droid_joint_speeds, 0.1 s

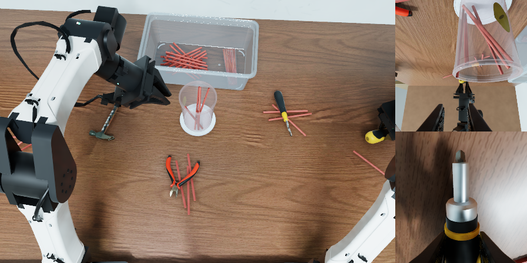R joints -30 133 106 -63 0 39, 380 -480 34, 1 1 -100, -94 -34 -1, 29. L joints -10 117 102 -73 44 -97, 379 83 183, -5 -69 -72, 100 -4 -3, 19. Camera 1 -2 858, 40 1 -91, 4 -100 0

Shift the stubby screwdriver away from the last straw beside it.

[0.00, 0.01, -0.18, 0.12, -0.01, -0.01, 0.82, 0.37, -0.12, -0.24, -0.25, -0.37, 0.41, 0.76]
